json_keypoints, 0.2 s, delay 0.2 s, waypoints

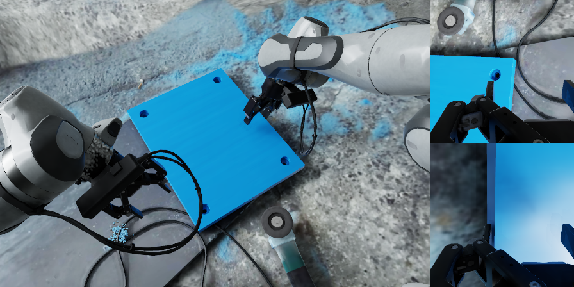R 637 -203 50, -11 41 -90, -22 88 43, 79. L 411 152 217, -33 -43 -84, -32 89 -33, 77. Camera 151 101 876, 47 -16 -87, -33 -94 0
{"right": {"points": [650.5, -252.6, 158.5, 648.3, -246.4, 29.0, 626.2, -160.0, 71.0]}, "left": {"points": [450.6, 203.1, 318.0, 395.4, 195.1, 201.1, 426.1, 108.5, 233.0]}}

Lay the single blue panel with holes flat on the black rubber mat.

{"right": {"points": [647.3, -235.3, 163.3, 644.2, -226.1, 34.2, 622.3, -141.5, 77.5]}, "left": {"points": [450.0, 203.0, 317.8, 394.5, 195.0, 201.0, 425.6, 108.2, 233.0]}}
